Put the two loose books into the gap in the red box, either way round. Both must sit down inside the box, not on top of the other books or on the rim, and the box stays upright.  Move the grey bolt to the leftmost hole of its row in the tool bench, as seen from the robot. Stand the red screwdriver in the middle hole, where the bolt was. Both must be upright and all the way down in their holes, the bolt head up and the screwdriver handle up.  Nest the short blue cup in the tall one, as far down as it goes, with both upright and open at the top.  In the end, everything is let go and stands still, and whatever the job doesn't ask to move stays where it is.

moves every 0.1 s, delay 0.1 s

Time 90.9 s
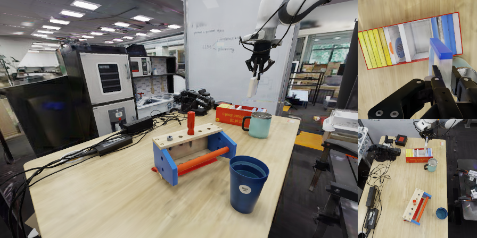C520 R599523454501600508572504431018e688431374

R493521524492486501490
R491525517493487501490
R490527511494488501490
R489526506494489500490
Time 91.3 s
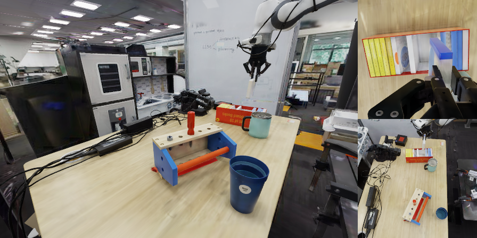C520 R601528465500600505578503438018e686437380

R489522503495490500490
R489519500495492500490
R489517497496493500490
R490516495496494500490
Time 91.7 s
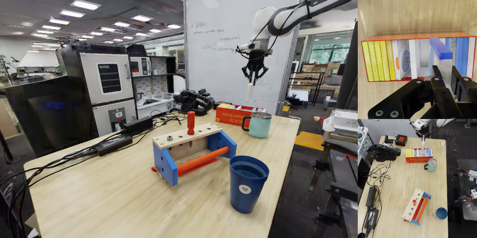C520 R601532467500600504580502440018e685440383

R490516494496494500490
R489516493496494500490
R488516493496494501490
R488513494497494501490
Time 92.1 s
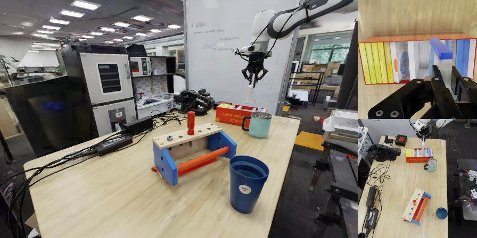C520 R601535467501600503581501441017e685442384

R487510494497494501490
R487508494497495501490
R487507494497495501490
R487507494497495501490
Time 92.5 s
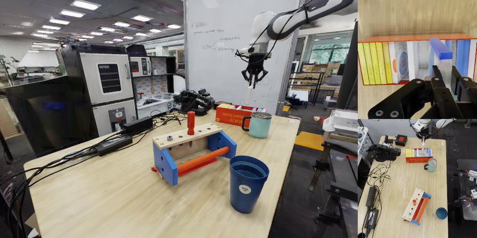C520 R601536467501600503581501441017e685442385

R487507494497495501490
R489507495497496501490
R493505496498497501490
R497502497
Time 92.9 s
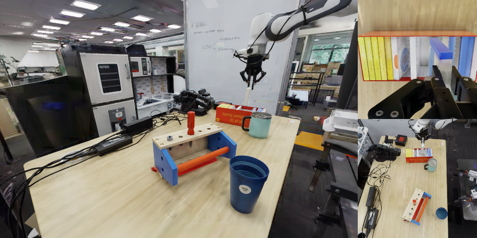C520 R599538466500600501583501444017e684443386

hold
R502498499
R502498499
R502498498
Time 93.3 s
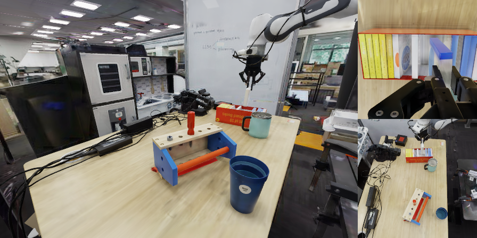C520 R598538466500600501584501445017e684444386

R502499497
R501499497
R501499497
R501499498
R501499498
R501499498
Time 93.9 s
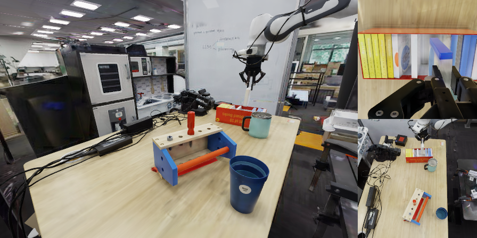C520 R598538466499600500583501445017e684444386

R501499499
R501499499
R501500497498500498490
R502501495496500496490
R501507497497500497490
R499512501
R498516503
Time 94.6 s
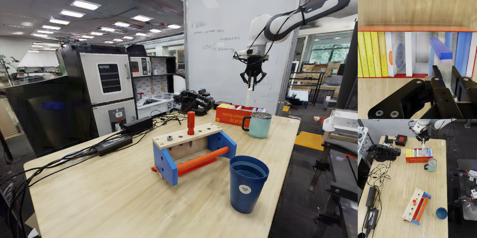C520 R599539464502600497583497445017e684444386

R498518504
R497521505
R495524506
R494533507
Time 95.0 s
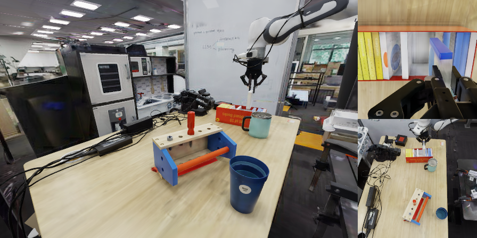C520 R600542463503600495583495445017e683445387

R493540508
R493545509
R492544509
R492539509503501501490
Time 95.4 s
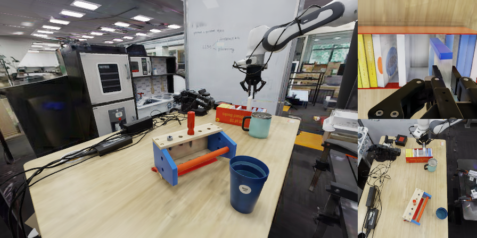C520 R601551463503600494584494445017e683448389

R492529510503501501490
R492524510503502501490
R492520511504502501490
R492519510504502500490
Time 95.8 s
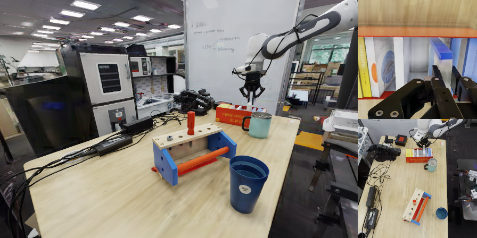C520 R601559462503600493584494446017e683452391

R492519510504502500490
R492519510504502500490
R492519511504502500490
R493519510504502501490
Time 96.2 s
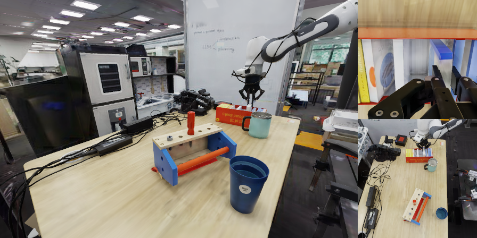C520 R601562462503600494584494446017e682453392

R493517510504501501490e498516507
R493513510504501501490
R493511510503502501490
R493509510503502501490
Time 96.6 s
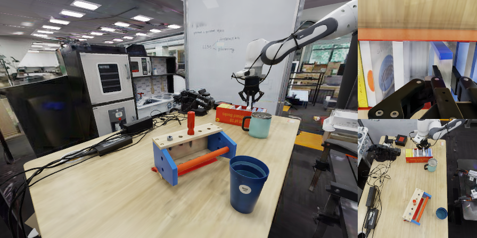C520 R600564462503600494584494446018e682455392

R493507510503502500490
R493507509504502500490
R493506507503501500490
R495505504
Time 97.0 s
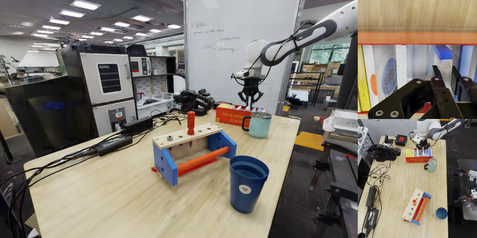C520 R600565464503600496583495445018e682456393

R498503503
R500502502
R502500502
hold
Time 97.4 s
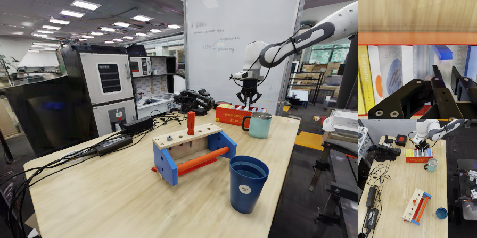C520 R598567465503600497583496445018e681458394

hold
hold
hold
R501497499500500500540
R501495499500500500540
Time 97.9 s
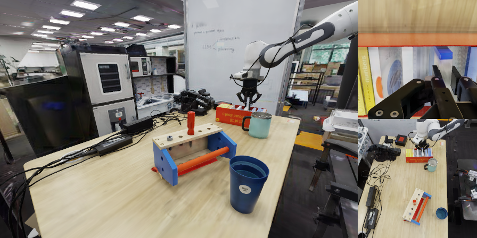C520 R598567465503600497583496444018e681458394

R501490499500500500540
R501486499500500500540
R502477498500500500540
R503470497500500499540
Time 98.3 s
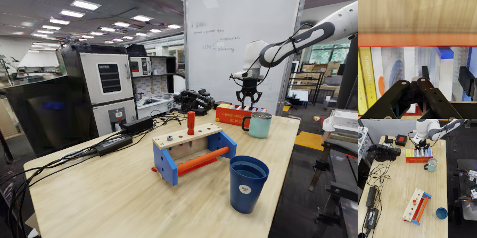C520 R598566466502600497583497444049e681457393

R505457495499500499534
R506447492498500498524
R507438490497500498515
R508433488497499498505
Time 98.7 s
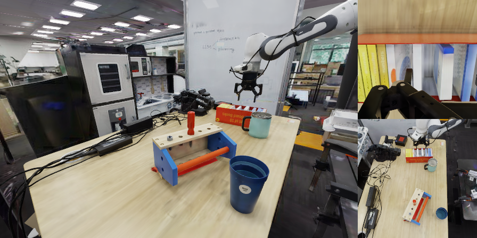C520 R597556468501600500583499443085e682454392

R509431487497498497500
R510432487497498497500
R509451487496498497500e503477486
R509471488496498498500e503486491
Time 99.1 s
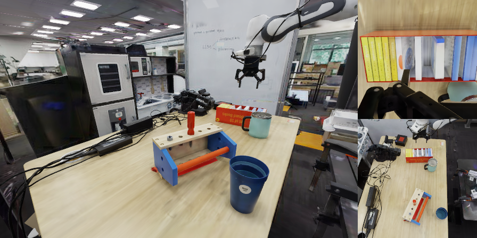C520 R597537468501600500582499443088e683447388

R507488488496498499500
R506496488495498499500
R506498488495498499500
R505498488495498500500
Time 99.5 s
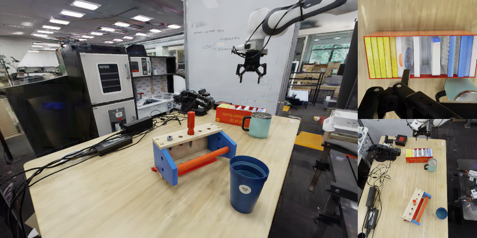C520 R598532467503600500582498443088e683444387

R504497491497498500500
R503496494
R502496496
R501497496
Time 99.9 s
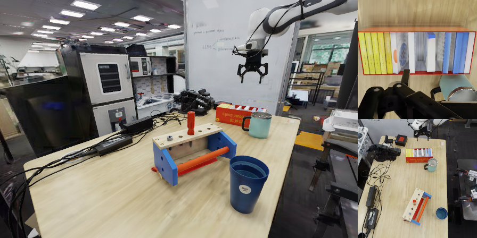C520 R599532466502600497583496444088e683444387

R500499497
R501500498
hold
hold
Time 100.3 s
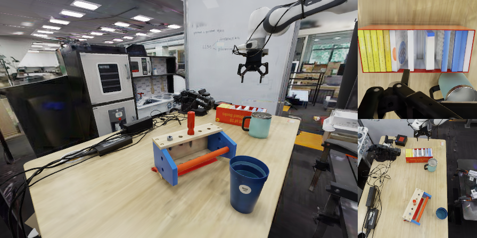C520 R598531465502600497583496445088e684444386

hold
hold
hold
hold
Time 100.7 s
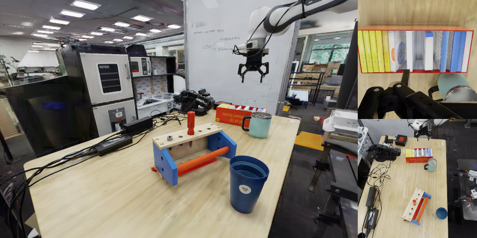C520 R599531465503600497583496445088e684443386

hold
hold
hold
hold
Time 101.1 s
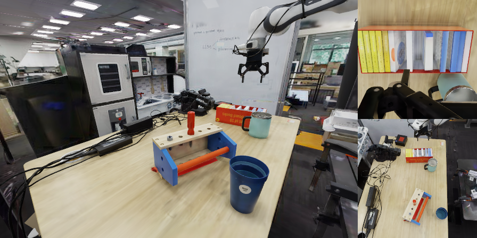C520 R599531465503600497583496445088e684443386

hold
hold
hold
hold
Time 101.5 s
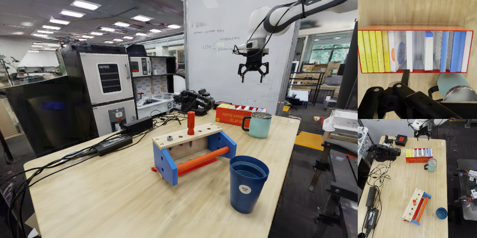C520 R599531465503600497583496445088e684443386

hold
hold
hold
hold
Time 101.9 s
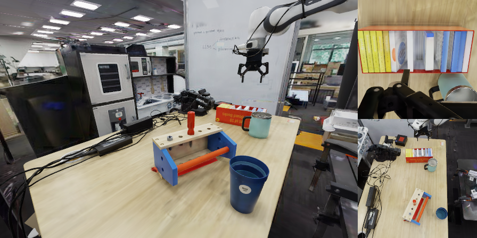C520 R599531465503600497583496445088e684443386

done
